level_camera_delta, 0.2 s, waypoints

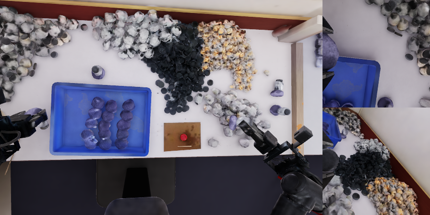R 392 660 -74, -63 35 69, 63 75 19, 39. L -349 685 -39, 2 95 31, 99 -5 9, 59. Camera 854, 12 99 -2, 99 -12 0

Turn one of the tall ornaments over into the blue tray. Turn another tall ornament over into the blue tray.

R449494520505494517489 L518502514516503502489
